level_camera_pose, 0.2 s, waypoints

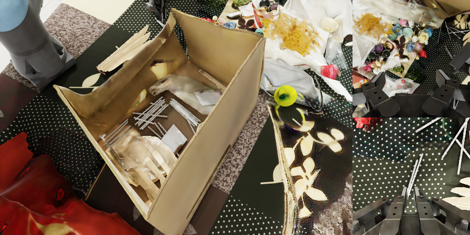R -49 569 669, -1 100 0, -52 0 -85, 12. L 173 285 658, 1 100 -3, -99 0 -12, 85. Camera 615, 0 89 45, 100 0 0
R488642417499600500448500415012 L543571415501600497401500488085

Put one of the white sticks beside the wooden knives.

R495640410500600500496500400012
